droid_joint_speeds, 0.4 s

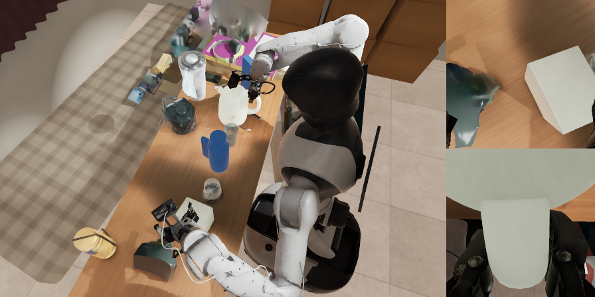R joints -90 70 108 -115 72 17 57, 349 -213 206, 12 2 -99, 18 -98 0, 38. L joints 113 -30 -160 -117 -7 -18 -81, 355 449 278, 73 -30 -61, -38 -93 0, 120. Camera 89 596 1165, 23 -45 -86, -89 -45 0

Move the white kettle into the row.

[-0.05, 0.05, 0.09, -0.15, 0.26, 0.26, -0.27, 0.88, 0.00, 0.00, 0.00, 0.00, 0.00, 0.00, 0.00, 0.00]
